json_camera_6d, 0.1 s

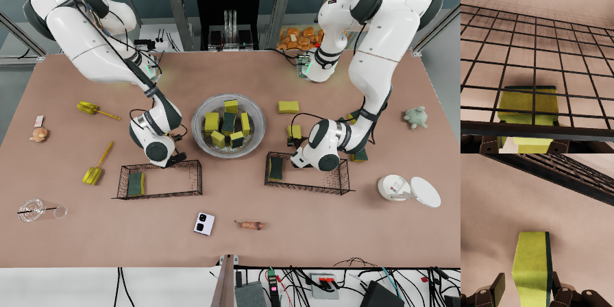R -308 -64 974, -18 -15 97, -90 42 -10, 60. L 338 -78 980, 1 -33 95, -100 3 2, 52. Camera 931, -1 -34 -94
{"right": {"position": [-0.308, -0.064, 0.974], "rotation": [0.394, 0.895, 0.210, -0.901, 0.421, -0.105], "gripper": 0.060}, "left": {"position": [0.338, -0.078, 0.980], "rotation": [0.037, 0.945, 0.326, -0.999, 0.033, 0.018], "gripper": 0.052}}

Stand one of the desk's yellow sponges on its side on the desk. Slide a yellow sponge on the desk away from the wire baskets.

{"right": {"position": [-0.317, -0.063, 0.973], "rotation": [0.388, 0.899, 0.204, -0.898, 0.419, -0.136], "gripper": 0.018}, "left": {"position": [0.334, -0.077, 0.987], "rotation": [0.046, 0.947, 0.318, -0.999, 0.047, 0.003], "gripper": 0.011}}
